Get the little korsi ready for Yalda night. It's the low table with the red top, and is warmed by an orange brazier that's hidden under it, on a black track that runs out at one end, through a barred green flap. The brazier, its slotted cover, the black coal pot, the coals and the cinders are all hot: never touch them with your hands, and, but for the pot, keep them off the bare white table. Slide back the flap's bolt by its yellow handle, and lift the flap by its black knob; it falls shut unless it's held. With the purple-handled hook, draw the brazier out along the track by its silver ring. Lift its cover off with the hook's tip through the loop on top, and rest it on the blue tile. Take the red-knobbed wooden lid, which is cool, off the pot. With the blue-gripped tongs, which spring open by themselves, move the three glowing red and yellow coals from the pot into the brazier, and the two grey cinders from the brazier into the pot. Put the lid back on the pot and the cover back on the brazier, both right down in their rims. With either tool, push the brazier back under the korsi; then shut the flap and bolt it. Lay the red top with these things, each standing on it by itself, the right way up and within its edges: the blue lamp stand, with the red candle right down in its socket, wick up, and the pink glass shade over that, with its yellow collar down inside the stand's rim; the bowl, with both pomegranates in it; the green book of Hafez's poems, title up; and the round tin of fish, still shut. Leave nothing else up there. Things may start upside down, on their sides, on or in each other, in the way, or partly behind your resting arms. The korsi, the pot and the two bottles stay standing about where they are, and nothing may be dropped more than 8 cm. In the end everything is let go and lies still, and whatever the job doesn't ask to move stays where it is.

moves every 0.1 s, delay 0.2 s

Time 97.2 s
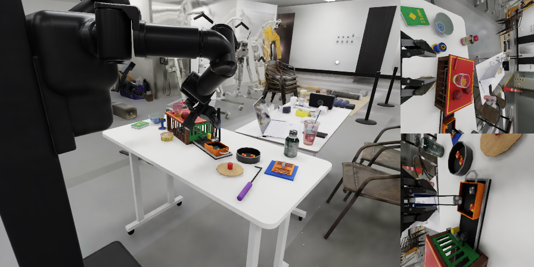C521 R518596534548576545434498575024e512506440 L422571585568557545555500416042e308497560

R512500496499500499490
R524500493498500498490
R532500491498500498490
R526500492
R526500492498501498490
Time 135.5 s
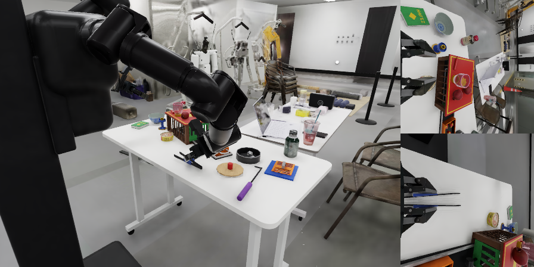C521 R483626505450564558575498566029e502535409 L422571585568557545555500416042e308497560

R498505499500500500517
R498504499500500501517
R498503499500500500512
R498502499
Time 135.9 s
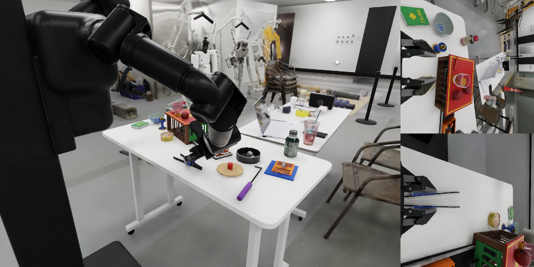C521 R483627505450564558575498566043e502536410 L422571585568557545555500416042e308497560

R498501500
R499502499
hold
hold
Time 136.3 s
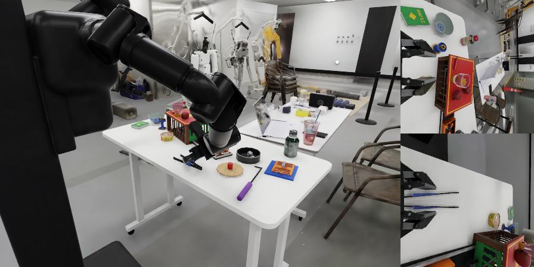C521 R482628505450564558575498566045e502536409 L422571585568557545555500416042e308497560

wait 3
R502497498
R504494495
R512489489499501500500
R517484485499502500500
R525483482499506500500
R529483481498508499500
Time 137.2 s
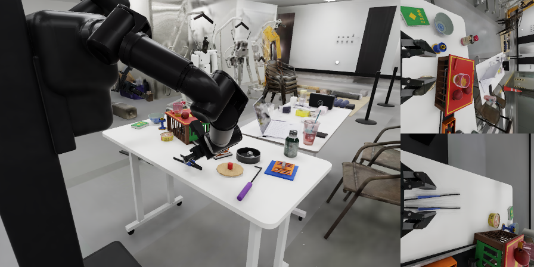C521 R486623500451564559577500564045e503532405 L422571585568557545555500416042e308497560

R520490488499506499500
R522492490499509499500
R528494487497514499500
R523496488497510499500
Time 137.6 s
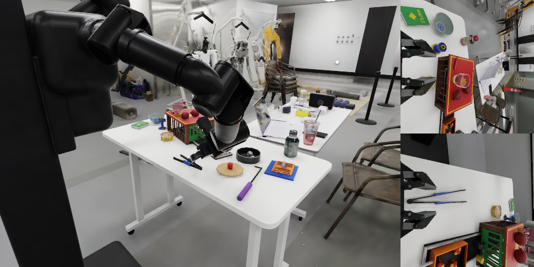C521 R493620496457566562582500557045e503527399 L422571585568557545555500416042e308497560

R522496489498510499500
R529496487497515499500
R524498488497511499500
R522497489497511499500
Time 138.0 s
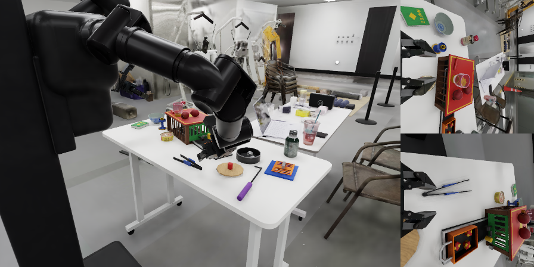C521 R504619490471569566592501540045e503523393 L422571585568557545555500416042e308497560

R528496487497515499500
R523497489498511498500
R520498490498510499500
R521497490497512499500
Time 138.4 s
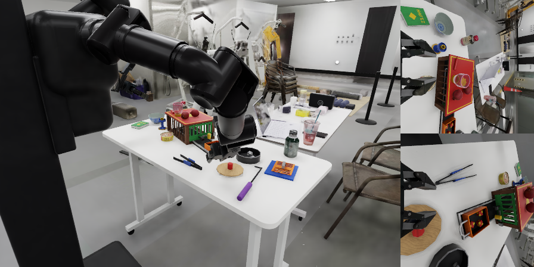C521 R514618485484572567597501523045e502519389 L422571585568557545555500416042e308497560

R524497488497511499500
R513497495499506499500
R512497496499505499500
R512497495499506500500
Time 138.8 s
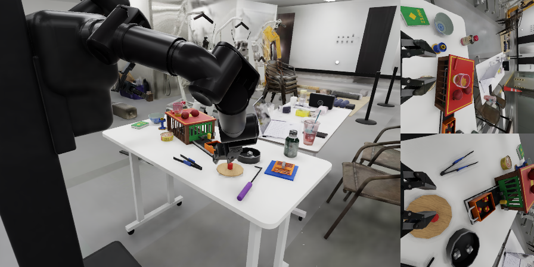C521 R520618482492575566599501511045e502517387 L422571585568557545555500416042e308497560

R513497495499506499500
R511497496499505499500
R509497497499504500500
R507497498
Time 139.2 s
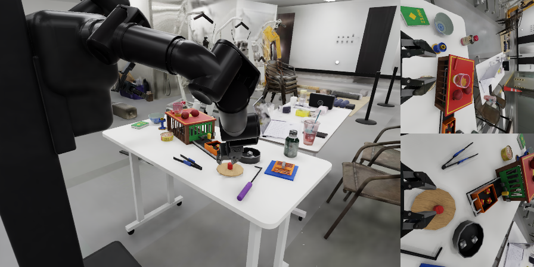C521 R524618480497576565600501503045e502516386 L422571585568557545555500416042e308497560

R507497499500502499500
R509498498500504499500
R509498497499504499500
R505498498
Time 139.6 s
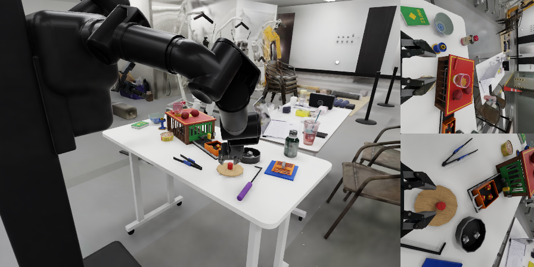C521 R526617479500576565600500499045e502515386 L422571585568557545555500416042e308497560

R503497500
R502497501
R502498501
R502498501
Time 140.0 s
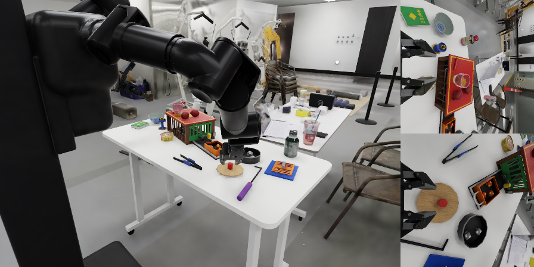C521 R527617478502577564600500498045e502515385 L422571585568557545555500416042e308497560

R502498501
R502499500
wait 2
R501503503
R502506506
R501513512
R502517516
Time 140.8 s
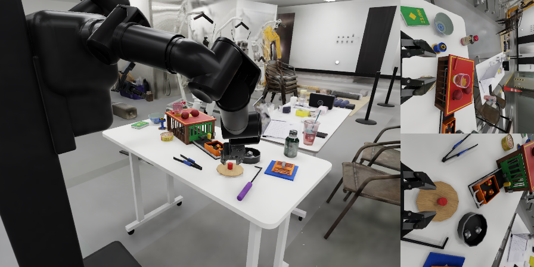C521 R528618479502577564600500497045e502516387 L422571585568557545555500416042e308497560

R500518517
R499518515
R498513510
R497509506
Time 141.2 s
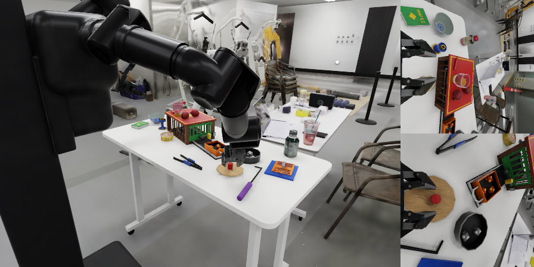C521 R530624486503577564600499497045e503522392 L422571585568557545555500416042e308497560

R497505502500499501460
R497504500500499501460
R497503499500500500466
R497503499500500500478
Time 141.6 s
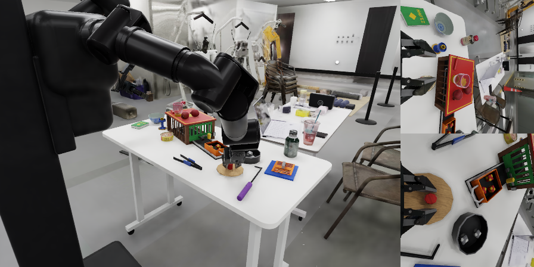C521 R530626487502577564600500497024e503524394 L422571585568557545555500416042e308497560

R497503499500500500478
R497503499499500501478
R497499499
R497495499
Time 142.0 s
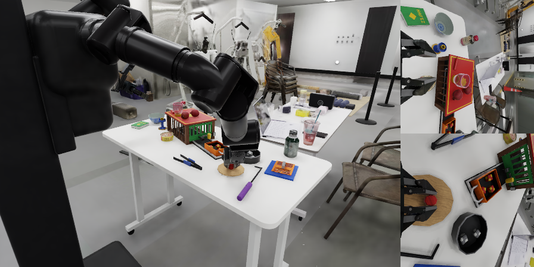C521 R530626487502576565600500497024e503523394 L422571585568557545555500416042e308497560

R499487499
R502480501
R504480503
R504484503
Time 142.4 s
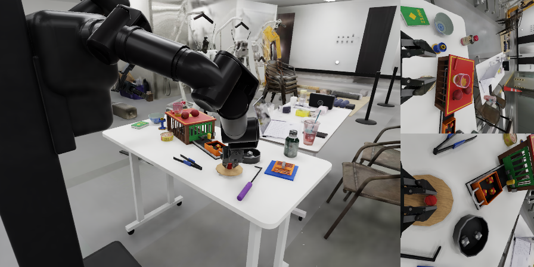C521 R528623486501578563600501497024e503522393 L422571585568557545555500416042e308497560

R503491502
R503494502
R503496502
R503496502
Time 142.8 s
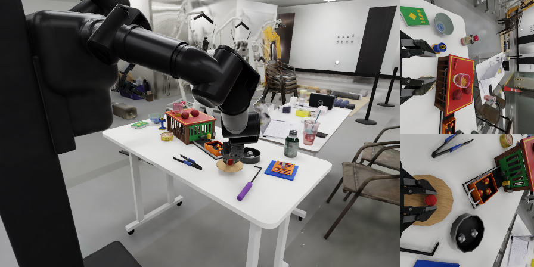C521 R528620486501577563600501497024e503519391 L422571585568557545555500416042e308497560

R503496503
R503496503
R502498502
hold
hold
